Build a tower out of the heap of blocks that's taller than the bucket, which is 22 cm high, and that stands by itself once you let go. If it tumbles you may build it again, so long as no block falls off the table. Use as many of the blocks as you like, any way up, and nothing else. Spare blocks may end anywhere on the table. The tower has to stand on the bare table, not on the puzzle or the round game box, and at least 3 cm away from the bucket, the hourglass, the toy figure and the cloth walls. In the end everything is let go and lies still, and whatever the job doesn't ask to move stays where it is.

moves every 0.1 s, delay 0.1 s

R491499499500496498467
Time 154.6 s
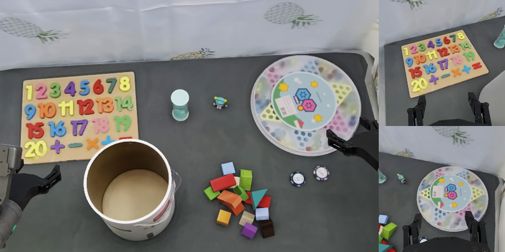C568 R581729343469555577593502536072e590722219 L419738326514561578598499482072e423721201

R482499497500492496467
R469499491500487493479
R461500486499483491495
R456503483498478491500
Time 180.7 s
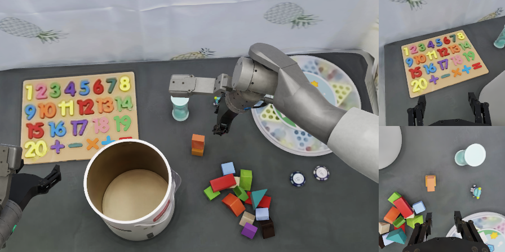C568 R516745356480597514515489598037e583660291 L419738326514561578598499482072e423721201

R523501531514496490500e501500500
R523498535516495490500e501500500
R525495539518494489500e502500500
R526491541520493487500e502500499
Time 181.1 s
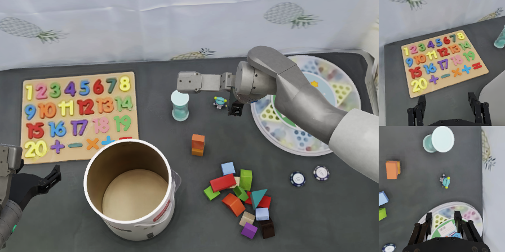C568 R526744372493592537503463593037e584660291 L419738326514561578598499482072e423721201

R523486542521492487500e502500500
R520480543522490486500e502500499
R517475543523488485500e502500499
R511471541523487485500e502500499
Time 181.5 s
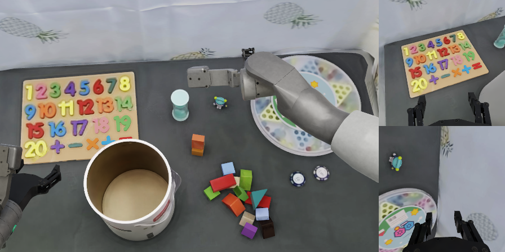C568 R533737389501578563484438577037e584660291 L419738326514561578598499482072e423721201

R505467537523485485500e502500499
R499464533524484485500e503499499
R492463528523482484500e503500499
R482463521522480483500e502500499
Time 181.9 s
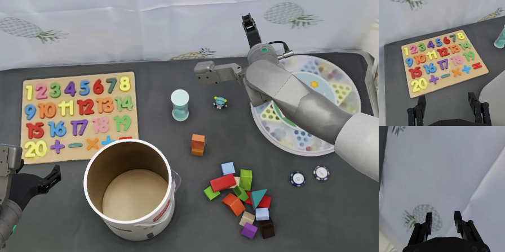C568 R532719406495545589450422537037e586659291 L419738326514561578598499482072e423721201

R476465513522479483500e502500499
R470470505521477482500e503500499
R463476497520476482500e503500499
R460483489518475482500e502500499
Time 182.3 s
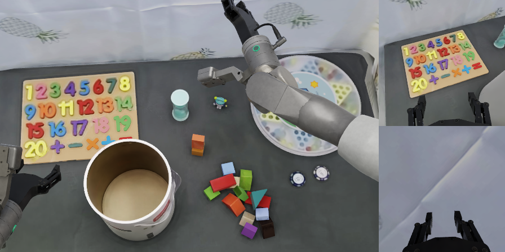C568 R521705409475520595428431495037e586659291 L419738326514561578598499482072e423721201

R458492481516473482500e503500499
R458500473514473481500e503500499
R460509467513473481500e503500499
R463517461511472481500e503500499
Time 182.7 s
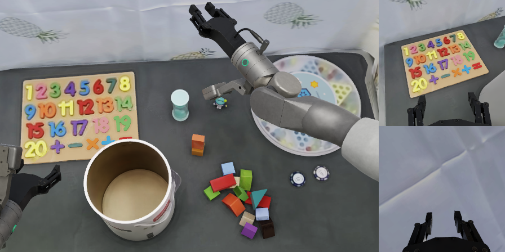C568 R502702399441509581424459449037e587659290 L419738326514561578598499482072e423721201

R469527457509473480500e503500499
R477534454507474480500e503500499
R484541451505474480500e503500499
R492545450504475480500e503500499
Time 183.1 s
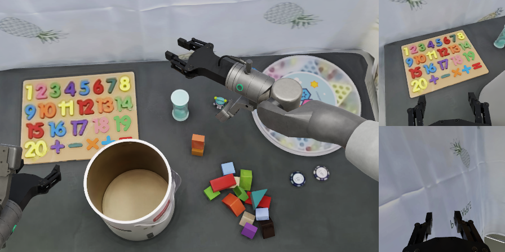C568 R489716376415523548449491414037e589659290 L419738326514561578598499482072e423721201

R500547451503476479500e503500499
R508549452502477479500e503500499
R515547454500479481500e502500499
R521547457499480481500e502500499
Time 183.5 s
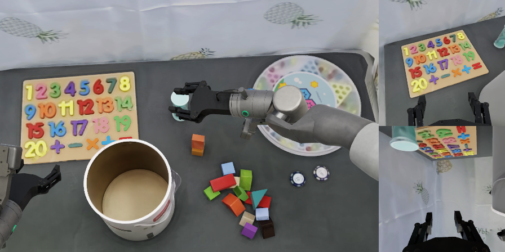C568 R492736355414547519482506402037e590659290 L419738326514561578598499482072e423721201

R526544461499481481500e501500499
R531541465499483482500e502500499
R534538469498485483500e502500499
R535533472498487484500e502500499
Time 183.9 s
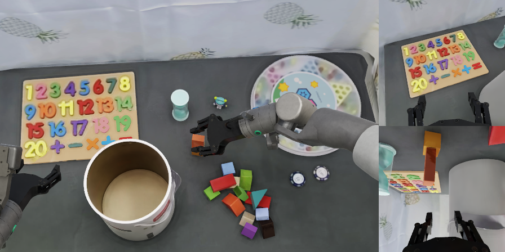C568 R504754340428569497510507401037e590659289 L419738326514561578598499482072e423721201

R534528476498489485500e502500499
R532524479498490487500e502500499
R528519483498492489500e501500500
R525516487498493490500e501500500
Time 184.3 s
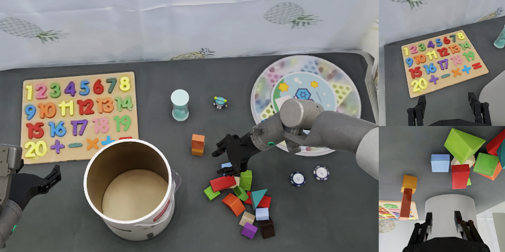C568 R518764331444582486526501403037e591659289 L419738326514561578598499482072e423721201

R521512490498494492500e500500500
R515508493499497494500e501500500
R509506495500498496500e501500500
R503502497e500500500
